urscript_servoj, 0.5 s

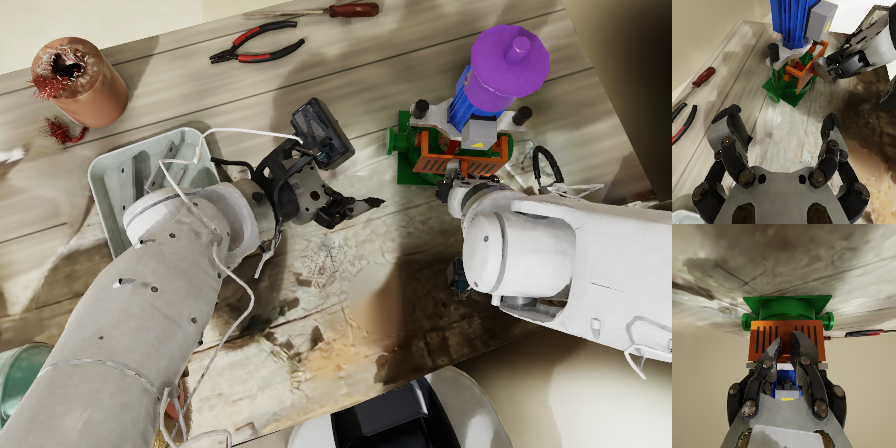R joints 63 -91 -63 -110 -57 -36 15, 472 -146 85, 51 -21 -84, 36 93 -1, 11. L joints -41 -81 74 -83 -17 -34 39, 521 -2 129, 23 -88 -41, -97 -25 0, 101. Camera 344 107 703, 19 -11 -98, -31 -95 4
servoj([1.0962, -1.5916, -1.1027, -1.9175, -0.9900, -0.6312, 0.2617]) # right
rq_move(231) # right
servoj([-0.7152, -1.4082, 1.2950, -1.4522, -0.2931, -0.5874, 0.6818]) # left
rq_move(41) # left

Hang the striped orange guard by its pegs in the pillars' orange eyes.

servoj([1.0791, -1.6003, -1.1095, -1.9254, -0.9743, -0.6046, 0.2997]) # right
rq_move(255) # right
rq_move(38) # left
